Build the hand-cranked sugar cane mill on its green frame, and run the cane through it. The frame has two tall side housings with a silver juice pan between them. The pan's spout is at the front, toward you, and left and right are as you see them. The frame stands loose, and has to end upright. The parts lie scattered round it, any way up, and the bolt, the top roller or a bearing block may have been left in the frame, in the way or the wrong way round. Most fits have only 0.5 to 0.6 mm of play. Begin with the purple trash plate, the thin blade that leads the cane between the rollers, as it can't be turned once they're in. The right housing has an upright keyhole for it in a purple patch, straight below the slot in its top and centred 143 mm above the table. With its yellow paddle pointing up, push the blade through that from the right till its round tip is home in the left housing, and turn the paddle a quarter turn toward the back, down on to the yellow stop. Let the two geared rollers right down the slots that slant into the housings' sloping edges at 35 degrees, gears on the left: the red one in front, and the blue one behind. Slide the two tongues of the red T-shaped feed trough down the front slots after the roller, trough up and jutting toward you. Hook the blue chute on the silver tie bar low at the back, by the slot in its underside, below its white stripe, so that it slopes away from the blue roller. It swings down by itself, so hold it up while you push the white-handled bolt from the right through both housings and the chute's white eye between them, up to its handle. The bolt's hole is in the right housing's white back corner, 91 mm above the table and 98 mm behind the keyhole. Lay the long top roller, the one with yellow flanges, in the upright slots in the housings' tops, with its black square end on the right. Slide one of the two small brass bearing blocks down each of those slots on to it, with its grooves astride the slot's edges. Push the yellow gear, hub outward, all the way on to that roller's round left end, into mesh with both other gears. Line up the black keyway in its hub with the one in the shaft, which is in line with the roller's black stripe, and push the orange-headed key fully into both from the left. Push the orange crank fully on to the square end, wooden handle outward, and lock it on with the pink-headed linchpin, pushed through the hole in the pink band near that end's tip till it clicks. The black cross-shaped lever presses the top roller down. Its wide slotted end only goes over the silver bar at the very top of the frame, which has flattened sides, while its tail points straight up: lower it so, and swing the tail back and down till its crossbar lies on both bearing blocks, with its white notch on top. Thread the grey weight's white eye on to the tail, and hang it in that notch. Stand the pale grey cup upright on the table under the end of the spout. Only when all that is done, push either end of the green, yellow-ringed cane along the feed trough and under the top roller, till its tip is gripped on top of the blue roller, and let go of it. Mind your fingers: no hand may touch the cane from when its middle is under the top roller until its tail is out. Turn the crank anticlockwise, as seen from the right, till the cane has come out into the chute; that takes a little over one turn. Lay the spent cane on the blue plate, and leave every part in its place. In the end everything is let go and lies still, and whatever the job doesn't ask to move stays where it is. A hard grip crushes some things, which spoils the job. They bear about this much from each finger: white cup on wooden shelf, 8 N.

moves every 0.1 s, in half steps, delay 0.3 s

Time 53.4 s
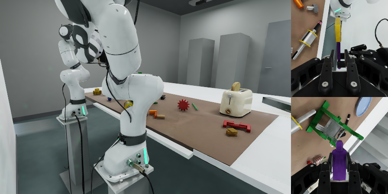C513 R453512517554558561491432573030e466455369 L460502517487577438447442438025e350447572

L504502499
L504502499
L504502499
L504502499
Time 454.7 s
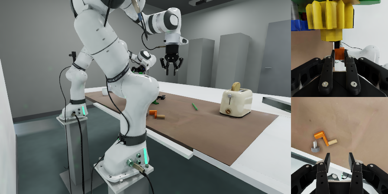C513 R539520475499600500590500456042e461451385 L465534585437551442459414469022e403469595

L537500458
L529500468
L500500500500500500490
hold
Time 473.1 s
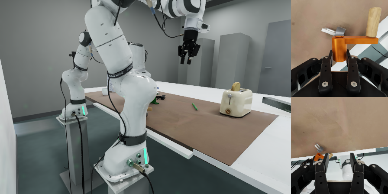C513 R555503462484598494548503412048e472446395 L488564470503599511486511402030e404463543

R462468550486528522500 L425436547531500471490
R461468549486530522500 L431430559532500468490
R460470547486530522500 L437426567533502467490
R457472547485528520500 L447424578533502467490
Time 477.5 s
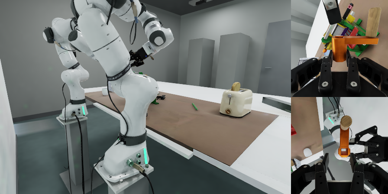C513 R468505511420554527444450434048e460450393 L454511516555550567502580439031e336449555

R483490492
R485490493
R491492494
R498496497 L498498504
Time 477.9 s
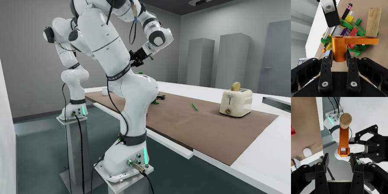C513 R467505511420554527444450433048e459450393 L454511516555550567501579439031e337448555

R502498499 L498498504
L498498504
L498498504
L498498504
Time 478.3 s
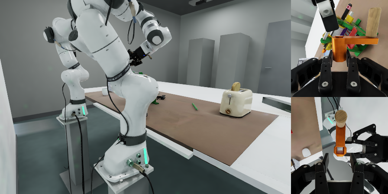C513 R465504510420554526444451433048e458451391 L454511516555550567501579439031e337448555

L498498504
hold
hold
hold
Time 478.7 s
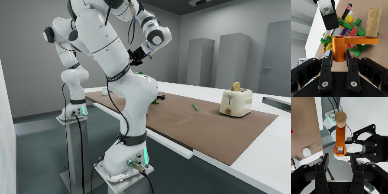C513 R465504510420554527444451433048e458451391 L454511516554550567501579439031e337448555

hold
R486510507498500501500
R474518511498500504500
R474520511
R471524510
R474524511
R476522511
R481518508
R484516509
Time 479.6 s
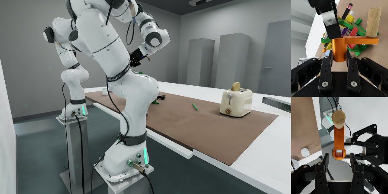C513 R462506511419553527445450433048e458451390 L454511516554550567502580439031e337448555

R484514509
R482514510
R480516509
R481516508
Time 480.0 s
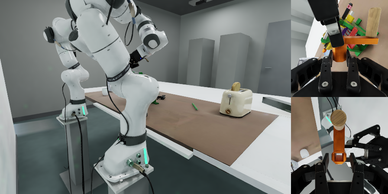C513 R459508512419552527445449434048e458451390 L454511516554550567502580439031e337448555

R487512506
R493510505
R496506505
R498506504
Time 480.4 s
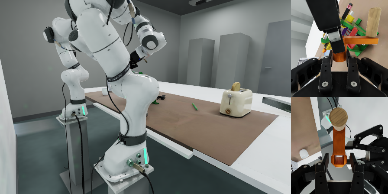C513 R457510512419552527445449434048e458451390 L454511516554550567502580439031e337448554

R498506504
R498504504
R499504503
hold
hold
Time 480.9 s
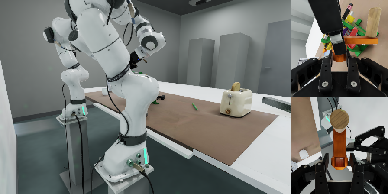C513 R456510513419553527445449434048e458451390 L454511516554550567502580439030e337448555

hold
R504498502
hold
hold
hold
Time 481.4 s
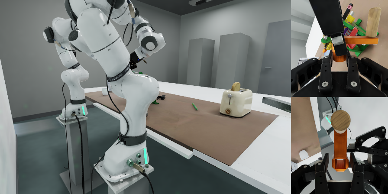C513 R456511513419553526445449434048e458451390 L454511516554550567502580439030e337448555

hold
R497496499
R497496499
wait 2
R499498498500500500460
R499500498498500501460
R499500498498500501460
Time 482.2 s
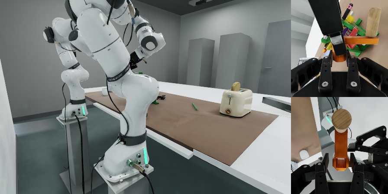C513 R456511513420553527445449434048e458451390 L454511516554550567502580439030e337448555

R502500499500502500469
R502500499500502500469
R502500499500502500469
hold
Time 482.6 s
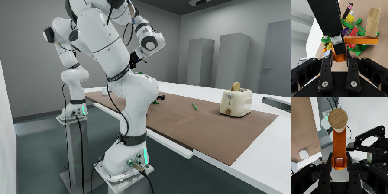C513 R456510513419553527445449434031e458451390 L454511516554550568502580440030e337448555

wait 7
L501500497499502498514
L501500497499502498514
L501500497499502498514
L500500500500500500508
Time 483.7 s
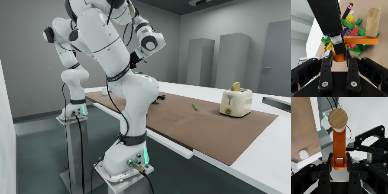C513 R456510513419553527445449434031e458451390 L454511516554550568502580440030e336449555

L499504503
L501508504
L501508504
L501508504
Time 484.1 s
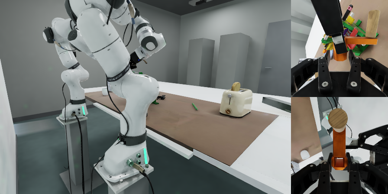C513 R456511513419553527444448435031e458451390 L454510516555550567502579439044e336449555

L501506502
L501504502
hold
L489490484
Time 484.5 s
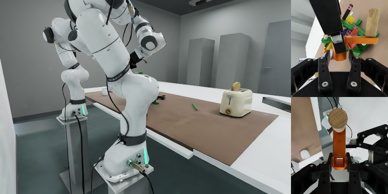C513 R456510513420553528444449435031e457451390 L454511516555550567502579439044e336449555

L475476467
L460464450
L450456437
L460466450
L476480465
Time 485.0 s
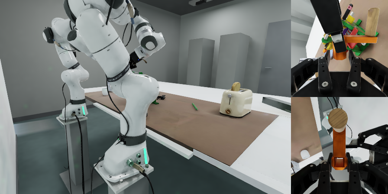C513 R456510513420553528444449435031e457452390 L453510515555549567502580440044e335449555

L489494484
L493502490
L494502492
L494502492
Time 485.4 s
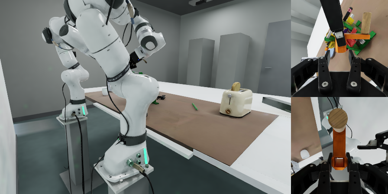C513 R456510513420553528444449434031e457452390 L448505509556548567503580440044e334449554

L496502491
L499502491
L500502493
L499502496
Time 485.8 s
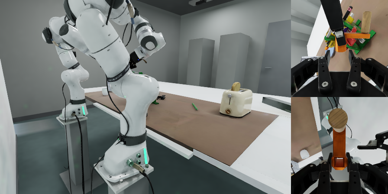C513 R456510513420553528444449434031e457452390 L447505509555549567503580440044e335449554

hold
hold
hold
hold
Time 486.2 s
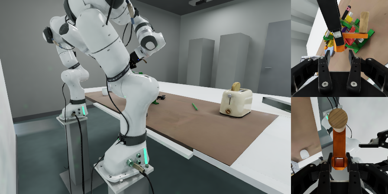C513 R456510513420553527444449434031e457452390 L447505508554550567502580439044e336449553

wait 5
R527502496508500497490 L489486527493496500500
R553502493519502492490 L480474552485492503500
R577502488526504489490 L473460577479488505500
R569506487521506488490 L474460571482490502500
R571510487523508484490 L468466580482490502500
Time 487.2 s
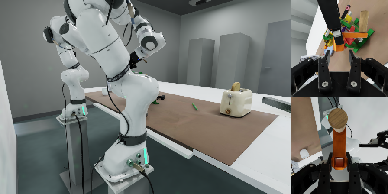C513 R456510513420553528444450434031e457452390 L447505508554551567501579439044e337449553

R571514487525508480490 L463480584481490504500
R579518487529508478490 L460490593477488506500
R563514486522508480490 L468496578481492504500
R563516486522510480490 L468502578481492504500
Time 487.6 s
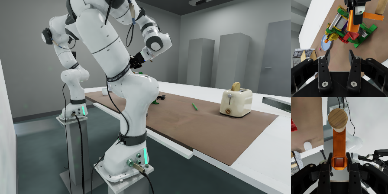C513 R467510512421549536443460428031e458451389 L444500518546561565504572430044e329450559

R566520486524510479490 L468510580478490503500
R573522489527510476490 L464516588476488504500
R560518488522510480490 L471514574481492504500
R559518491524510481490 L470516576480492502500
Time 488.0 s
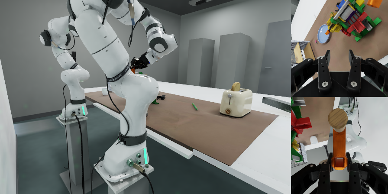C513 R476512512424548544439473425031e458451389 L440498529538569561507564423044e322454564

R561518494525510480490 L468518578478492503500
R568520497530510480490 L467524586475490503500
R557514498523510484490 L471520571480492502500
R557516502526510485490 L471522574480490502500
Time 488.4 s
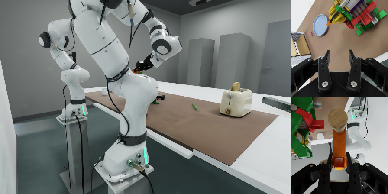C513 R485515511429548552436486424031e458451388 L436500541531577556510555417044e316457569

R559518508529512485490 L467524576478490500500
R566524511531512486490 L464528585475488503500
R554520509525510490490 L469522572481490501500
R557524512525510490490 L468522578480488502500
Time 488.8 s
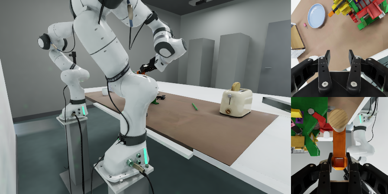C513 R492518510433547558434499425031e458451389 L433502550525584549513547413044e311461573

R562526516528510488490 L465524580480486502500
R568530518531510486490 L462528589477484506500
R557526516524508489490 L466524574482488502500
R557530516525508490490 L464524575481488504500
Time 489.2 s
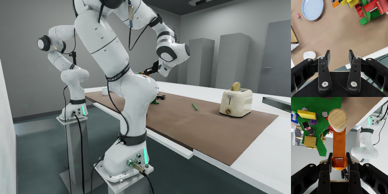C513 R500522510438541567432514428031e461450390 L429506562519590539518536408044e306465577

R558532521526508489490 L463526577481486504500
R564538522530510487490 L460530586478484503500
R554532519524508489490 L465524570482488502500
R552536520524508489490 L464524571481486504500
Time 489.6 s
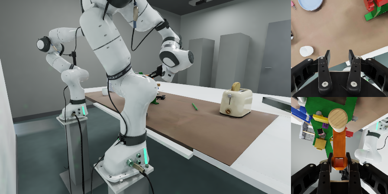C513 R507526512442535573432528433031e466448394 L425509573512595530523527406044e302469578

R551538525525508487490 L463526574481486504500
R554540529528510488490 L462528579479484505500
R547536526522508490490 L467522569482488502500
R534526528515506494490 L470516562484488501500
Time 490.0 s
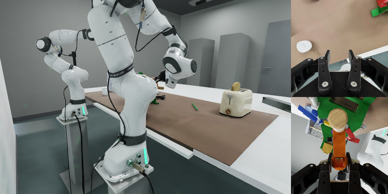C513 R514532514445528579432540439031e474446399 L421513584507598520529517406044e300471578

R522512529509504496490 L471510554488490501500
R514500531507504495490 L475506549491490501500
R509494530507504495490 L477504545493492500500
R502494528504502495490 L481502542496492501500
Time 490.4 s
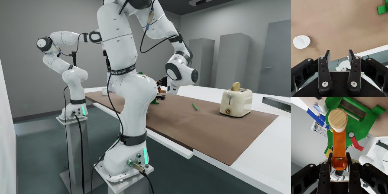C513 R518538516449522583432549445031e482445404 L418517594502600509535508406044e299471577

R499496527 L483500539497494502500
R501498526 L485500535498494501500
R503498525502502496490 L487498533499494503500
R503500525 L487498533
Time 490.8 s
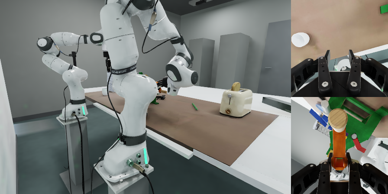C513 R519538518449520584432550447031e484445405 L415519598501600503538502407044e299472577

R503502525 L488500535499494503500
R504502524 L490498531
R505500521 L492498527
R505498521 L494496523
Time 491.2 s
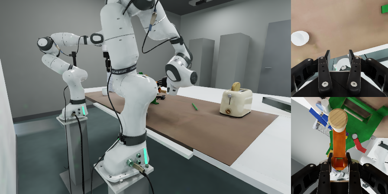C513 R518538519449520584432551447031e485445406 L414520601501600499540499408044e298472577

R506498520 L495496521507498503500
R505498518 L495494521507498503500
R504498517 L495494521507498503500
R502498511 L495496518507498503500
